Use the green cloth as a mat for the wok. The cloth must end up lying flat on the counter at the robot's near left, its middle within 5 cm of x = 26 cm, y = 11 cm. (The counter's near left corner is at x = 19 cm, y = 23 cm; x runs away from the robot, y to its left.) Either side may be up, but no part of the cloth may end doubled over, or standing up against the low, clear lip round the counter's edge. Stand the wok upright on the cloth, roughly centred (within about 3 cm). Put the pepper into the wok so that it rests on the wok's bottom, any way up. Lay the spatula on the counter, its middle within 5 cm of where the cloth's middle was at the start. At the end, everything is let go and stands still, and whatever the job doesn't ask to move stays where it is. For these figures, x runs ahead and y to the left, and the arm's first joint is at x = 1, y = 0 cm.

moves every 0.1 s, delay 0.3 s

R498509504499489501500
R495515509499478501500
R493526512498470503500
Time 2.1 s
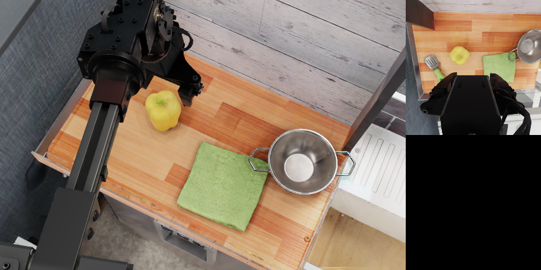C569 R488653323511599502411509545050

R491531513497465504500
R491533512496464504500
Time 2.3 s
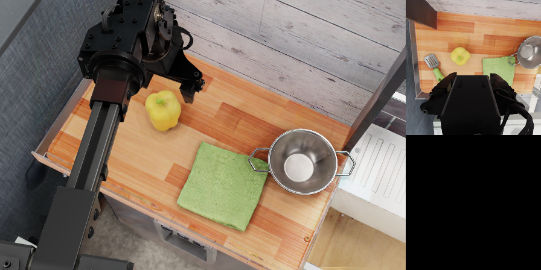C569 R488655325510599504405508530050

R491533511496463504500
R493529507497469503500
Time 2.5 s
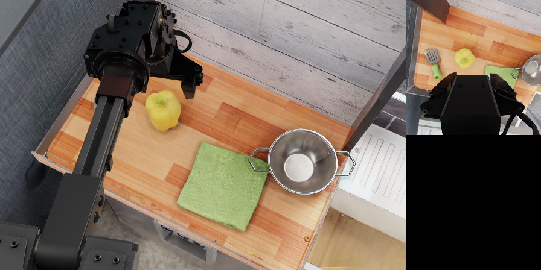C569 R487662328506600504400506505050

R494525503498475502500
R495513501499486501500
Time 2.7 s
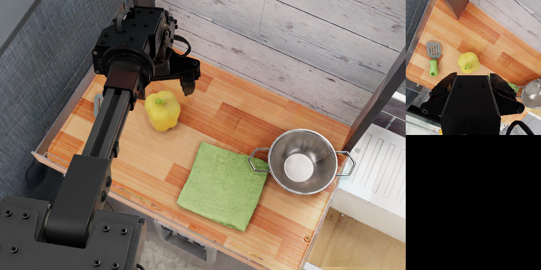C569 R485669330502600503403503477050

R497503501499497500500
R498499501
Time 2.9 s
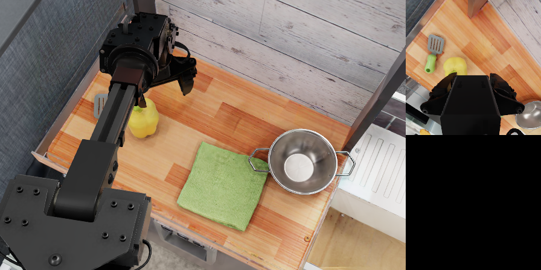C569 R485674330500600502408501460050

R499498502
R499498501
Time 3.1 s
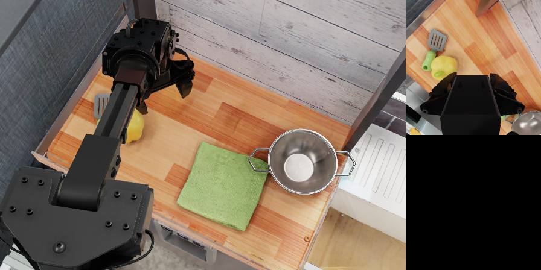C569 R484675330500600501409500458050

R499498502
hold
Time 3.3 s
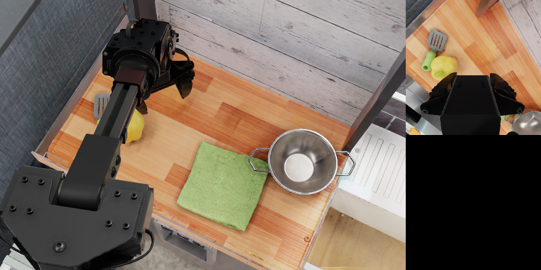C569 R484675330500600500409500458050

R495492499501501500500
R490486497500502500500
R476489493500504500500
R463493491501505500500
R469503491501503500500
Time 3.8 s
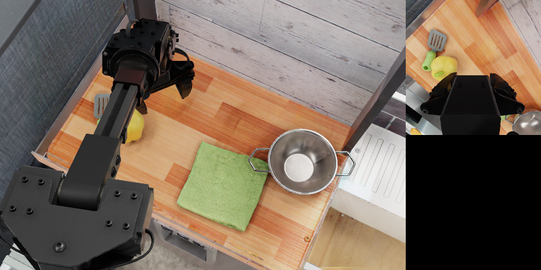C569 R483674329500600500408499460050

R481510495501501499500
R492507498
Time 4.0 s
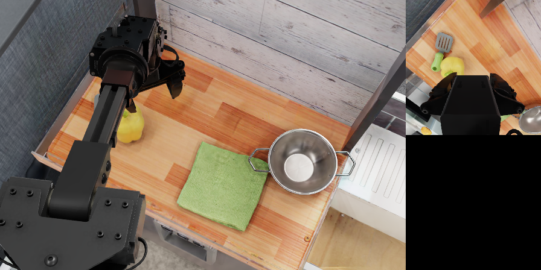C569 R477672327499600499406499465050

R497502499
hold
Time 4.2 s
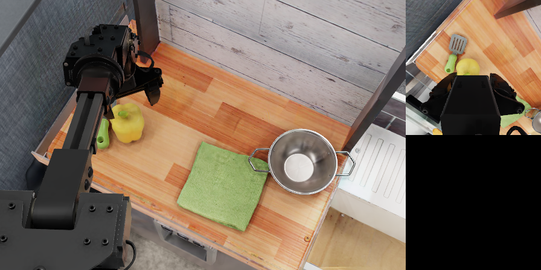C569 R473674326499600500406500466050

hold
hold
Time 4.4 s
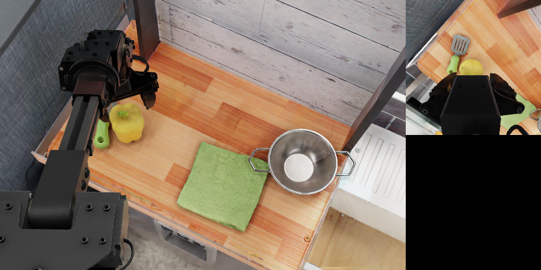C569 R472674326499600500406500466050

R497507500
R496514501
R496520499
R498522499
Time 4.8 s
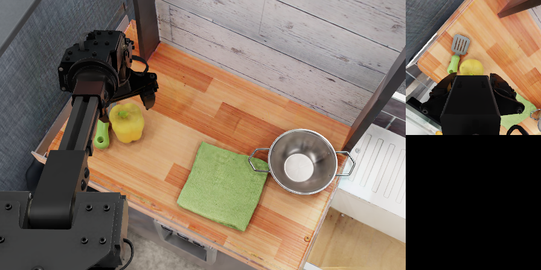C569 R472675327499600502406500467050

R499519499
R500516498
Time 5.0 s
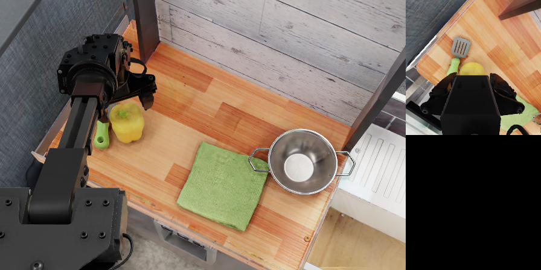C569 R471679327500600502406500466050

R500509499499500500480
R500504499499500500480
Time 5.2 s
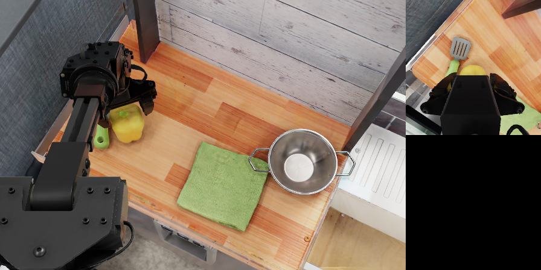C569 R471682327500600502406500466050

R499501500500499500486
R500501500500500500487
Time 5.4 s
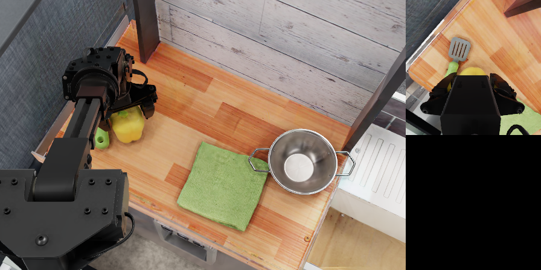C569 R471684327500600501406500466044

R501489501500500500488
R501477502
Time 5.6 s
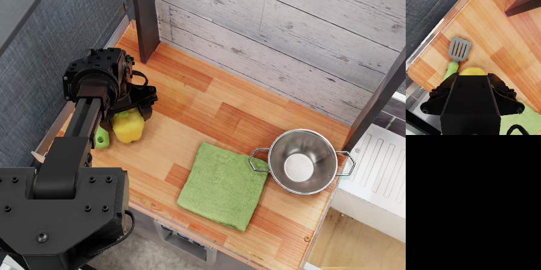C569 R471684327500600501406500466043

R501471502
R502468505
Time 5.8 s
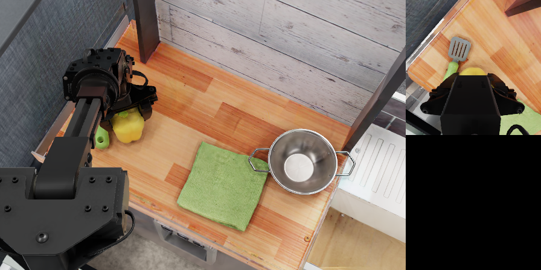C569 R471684326500600501406500466043

R501479503
R501491503
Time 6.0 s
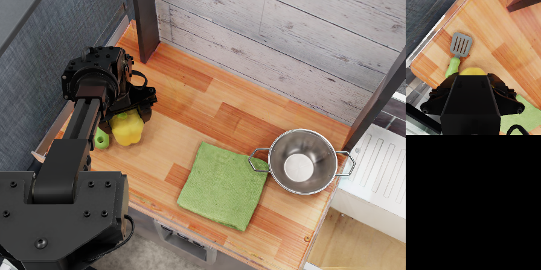C569 R471680326499600498406499466043

R501497501
R501497501
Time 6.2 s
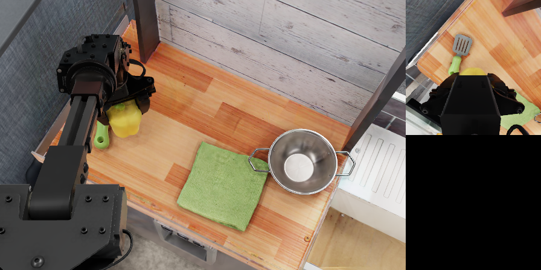C569 R471675326499600500406499466043

R502497501
R502498500
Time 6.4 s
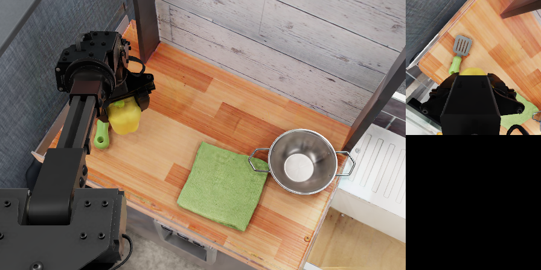C569 R471675326499600500406499466043

hold
hold
hold
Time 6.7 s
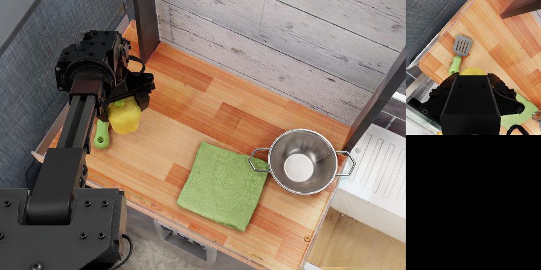C569 R471675326499600500406499466043

R511493497
R521488495
R540489489
R559492484
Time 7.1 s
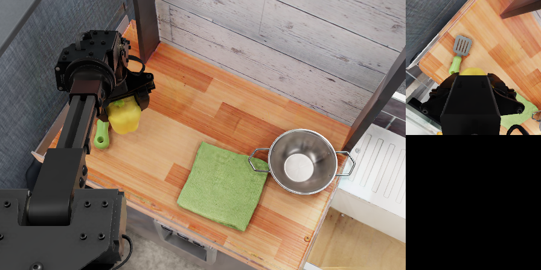C569 R471674326499600499406499465043

R569494480
R571496479500503500490
